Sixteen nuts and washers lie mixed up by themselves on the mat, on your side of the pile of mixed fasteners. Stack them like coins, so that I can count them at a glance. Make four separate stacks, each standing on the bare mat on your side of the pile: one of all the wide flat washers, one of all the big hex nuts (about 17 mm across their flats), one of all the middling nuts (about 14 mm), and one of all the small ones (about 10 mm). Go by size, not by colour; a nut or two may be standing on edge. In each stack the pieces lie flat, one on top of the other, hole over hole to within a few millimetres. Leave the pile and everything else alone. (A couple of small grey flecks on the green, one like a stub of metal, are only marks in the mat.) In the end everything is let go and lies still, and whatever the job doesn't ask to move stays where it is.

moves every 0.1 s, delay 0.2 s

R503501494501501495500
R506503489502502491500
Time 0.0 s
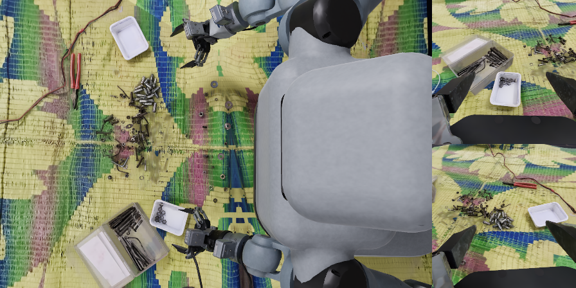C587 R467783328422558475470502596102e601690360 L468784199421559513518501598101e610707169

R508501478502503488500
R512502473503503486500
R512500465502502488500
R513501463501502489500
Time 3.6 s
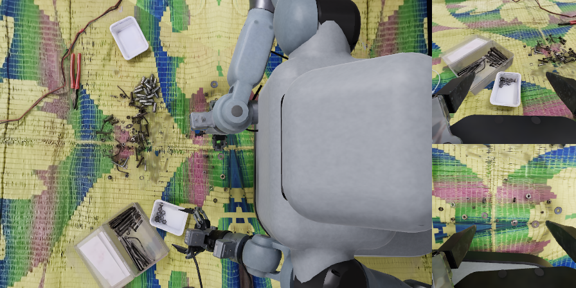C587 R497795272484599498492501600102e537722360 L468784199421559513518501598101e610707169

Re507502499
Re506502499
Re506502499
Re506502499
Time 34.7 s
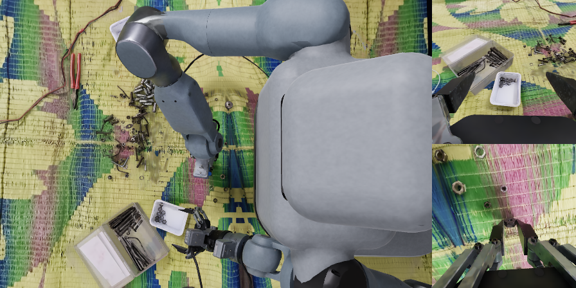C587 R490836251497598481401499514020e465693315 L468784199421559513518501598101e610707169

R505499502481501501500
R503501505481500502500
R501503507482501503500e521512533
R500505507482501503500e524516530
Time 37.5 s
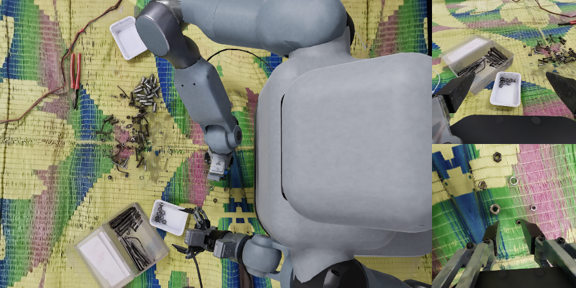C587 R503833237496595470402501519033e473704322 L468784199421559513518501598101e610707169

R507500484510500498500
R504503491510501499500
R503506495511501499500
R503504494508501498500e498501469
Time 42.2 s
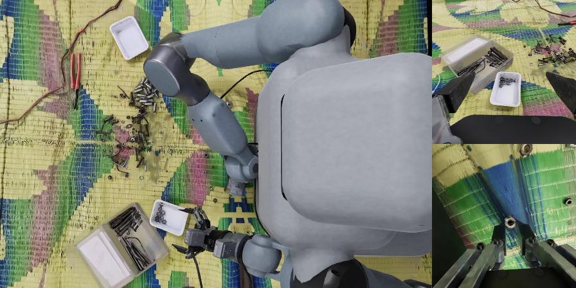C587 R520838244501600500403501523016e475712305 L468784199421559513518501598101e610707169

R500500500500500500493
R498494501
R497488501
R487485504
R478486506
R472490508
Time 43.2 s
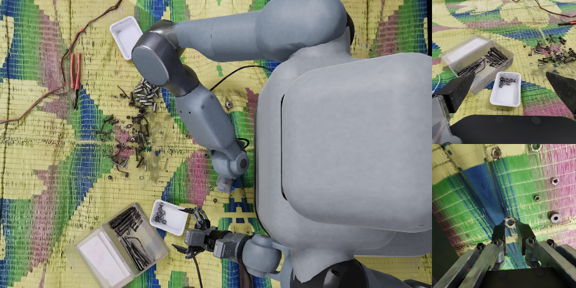C587 R508832247501600500402502522016e469703310 L468784199421559513518501598101e610707169

R471500509e490481501
R480501507e491485497
R483502507
R487502506
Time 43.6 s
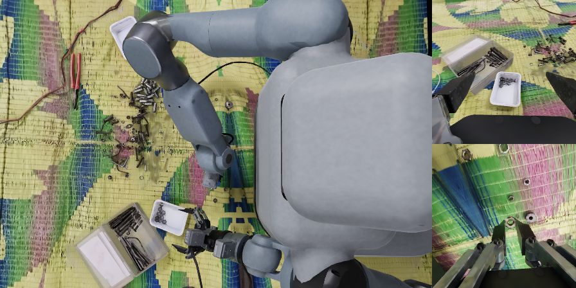C587 R498832250501600500403501522016e466697311 L468784199421559513518501598101e610707169

R486502505
R488502505
R490503504e497493497
R491503504e497494496
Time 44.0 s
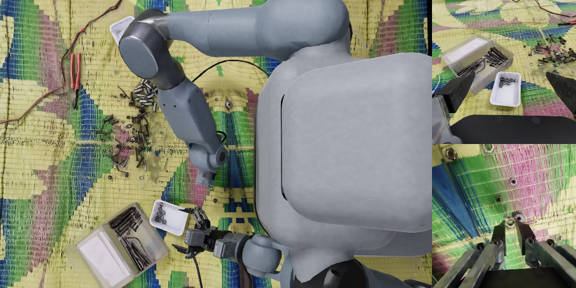C587 R495833251501600499402501522016e465695311 L468784199421559513518501598101e610707169

R493504503
R495505503
R496505502
R499505501
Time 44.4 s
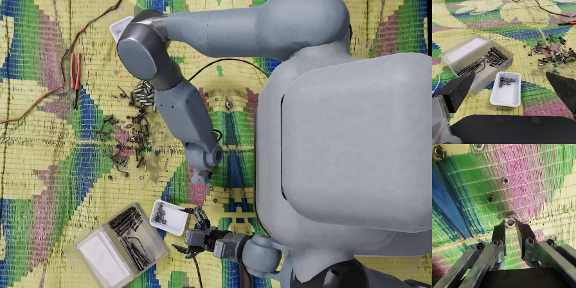C587 R492834253501600500403501522016e464694310 L468784199421559513518501598101e610707169

R501504500
R501503500
hold
hold
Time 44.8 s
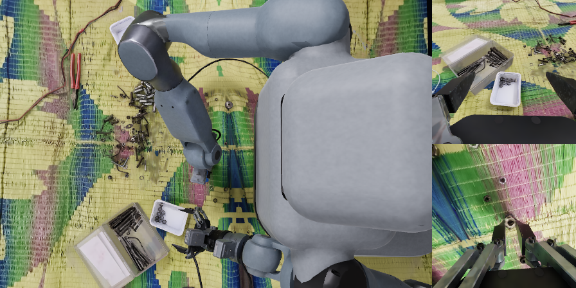C587 R492836253501600500403501523016e465694310 L468784199421559513518501598101e610707169

hold
hold
R500500500500500500514
R500500500500500500514
R500494501500501500511
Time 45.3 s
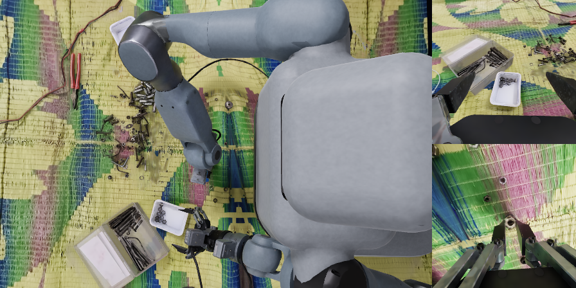C587 R492836253501600500403501523018e465694310 L468784199421559513518501598101e610707169

R500487502500503500500
R498485512500505501500
R495487521499506501500
R496491530500507500500
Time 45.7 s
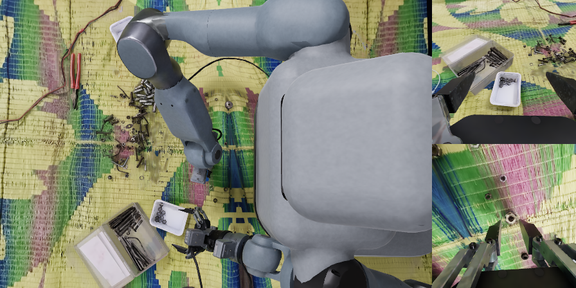C587 R492832254500600500403500526029e464693313 L468784199421559513518501598101e610707169

R495494534500506500500
R496496535500506500500
R496498535500506500500e501486522
R497500534500506500500e501486519
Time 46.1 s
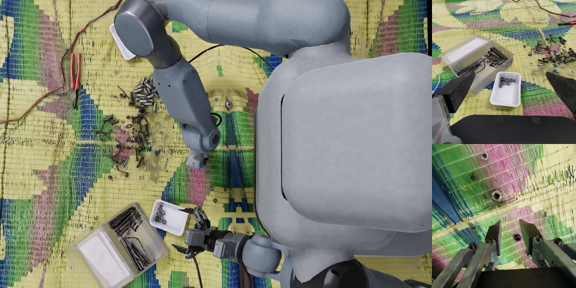C587 R490830267500600499406500535029e465688324 L468784199421559513518501598101e610707169

R496501535501506500500
R496503535501506499500
R496504529500506500500
R496503521500504500500
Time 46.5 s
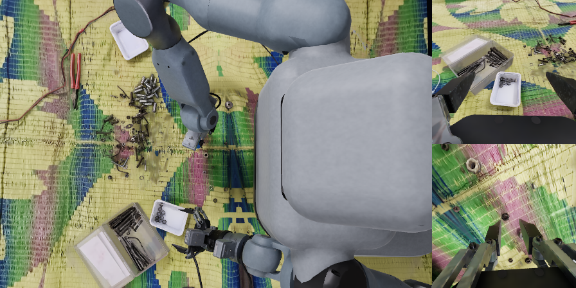C587 R489831280501600499409501542029e466685332 L468784199421559513518501598101e610707169

R497504517501504500500e501497505
R496505514501505501500e501498503
R497505512501504501500
R498506508500504500500
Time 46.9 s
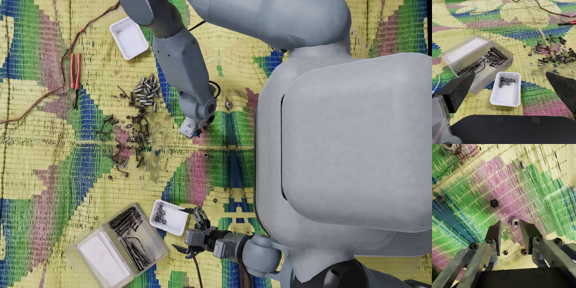C587 R488833287500600499412501548029e467684336 L468784199421559513518501598101e610707169

R499507506500505500500
R499506505500504500500
R499506502500505500500
R498507501500506500500
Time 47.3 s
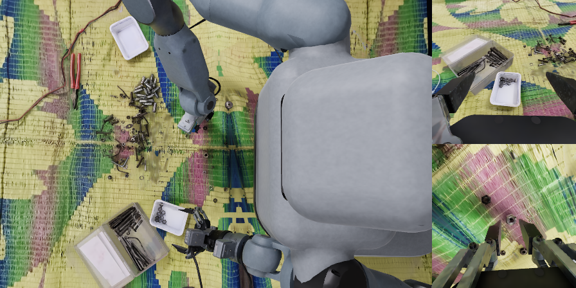C587 R488835289500600499415501552029e468685337 L468784199421559513518501598101e610707169

R499506500500506500500
R498505501500505500500
R498503500500503500500
R498502500
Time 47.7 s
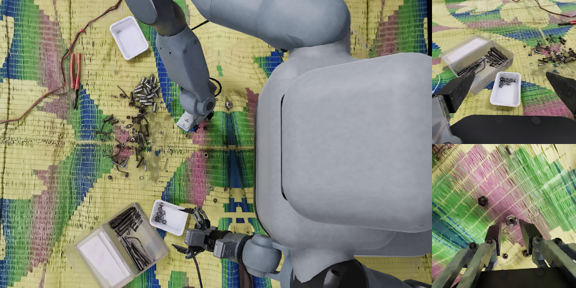C587 R488838289501600499418501558029e469687338 L468784199421559513518501598101e610707169

hold
hold
hold
hold
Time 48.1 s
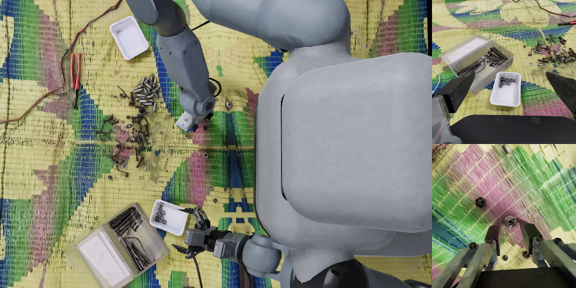C587 R487838289501600499419501559029e470688338 L468784199421559513518501598101e610707169

hold
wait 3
R500500501500500500480
R500500501500500500480
R500494499500500500485
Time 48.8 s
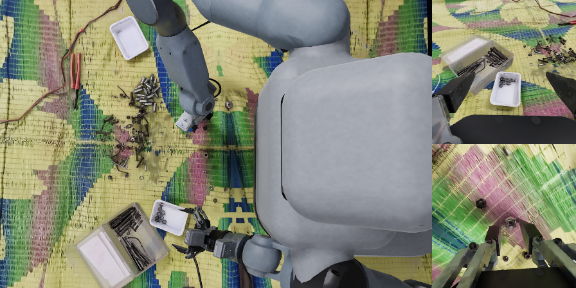C587 R487838289501600499419501559024e470687338 L468784199421559513518501598101e610707169

R500488498500500500493
R501483488500500501493
R502481480500500501493
R505484468
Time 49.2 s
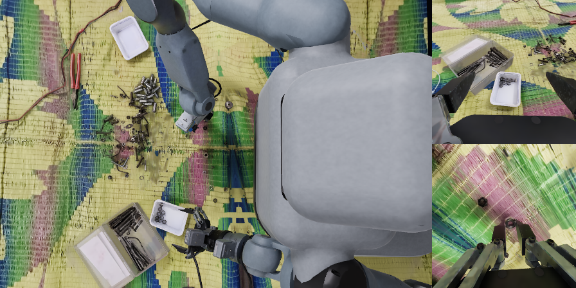C587 R487835289500600500420500560016e469686337 L468784199421559513518501598101e610707169

R504488462
R503492467
R505495468
R505497466
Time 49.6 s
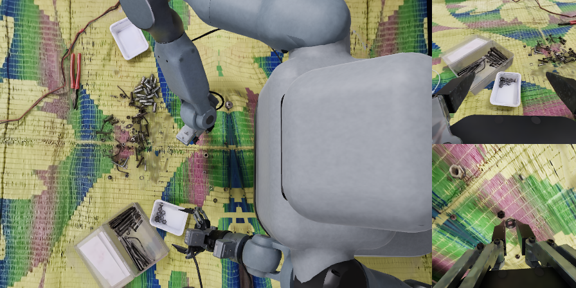C587 R488830276500600499420500559016e467687333 L468784199421559513518501598101e610707169

R504498467
R503500471e501514486
R503502475e503515488
R503502478
